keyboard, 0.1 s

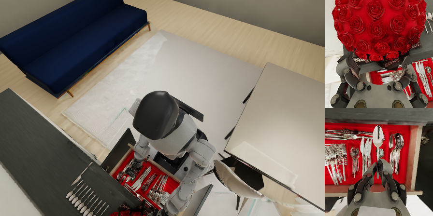R -219 1279 215, -31 82 -47, -84 0 55, 5. L -53 1160 -120, -59 57 -57, -68 2 73, 121. Camera 1398, 0 85 53, 100 0 0

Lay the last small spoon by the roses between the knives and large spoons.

R> d1 f9 w9 e1 x5
